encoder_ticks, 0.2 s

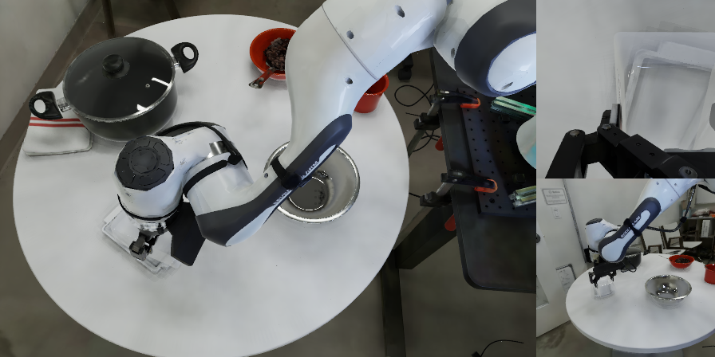R joints 8 73 14 -58 -31 138 53, 770 205 48, 18 -8 -98, 35 94 -1, 82. Camera 539 467 814, 3 -46 -89, -100 -7 1
2135,2884,2204,1384,1691,3615,2656,82

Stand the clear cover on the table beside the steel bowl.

2134,2878,2206,1379,1691,3612,2656,42
